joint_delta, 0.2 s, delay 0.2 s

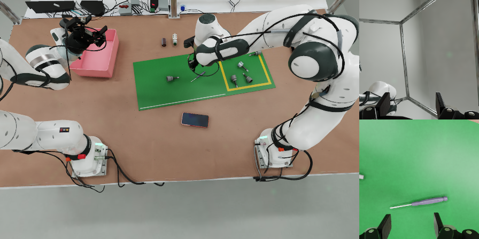R joints 35 23 7 -115 -3 138 17, 451 -122 106, 1 0 -100, 46 -89 1, 60. L joints 1 -8 5 -155 -109 65 53, 406 313 487, 14 -83 54, -9 53 84, 64. Camera -174 26 1018, 31 -2 -95, -4 -100 1

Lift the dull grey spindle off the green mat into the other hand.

R554550469574523476732499 L500500500500500500500499
